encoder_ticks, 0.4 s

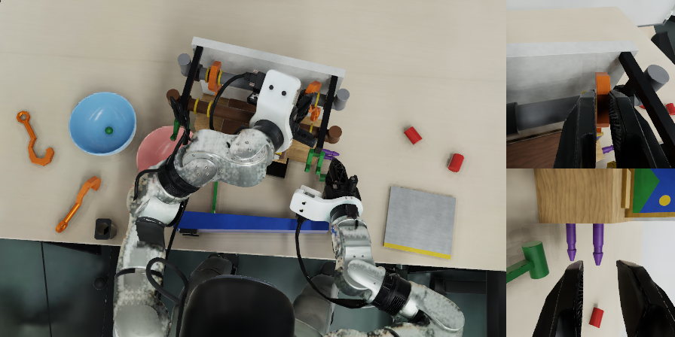R joints -32 -56 52 -42 -25 62 17, 325 -123 79, 86 18 -48, 50 -7 86, 24. L joints -83 23 -25 3 -107 51 69, 382 -45 265, 80 -44 -41, -38 -90 22, 10. Camera 77 -5 940, 26 3 -97, 13 -99 0
1679,1416,2639,1576,1762,2753,2241,24,1103,2312,1769,2085,833,2628,2829,10

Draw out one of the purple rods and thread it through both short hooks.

1679,1416,2639,1576,1762,2753,2241,24,1115,2248,1805,2087,879,2659,2897,0
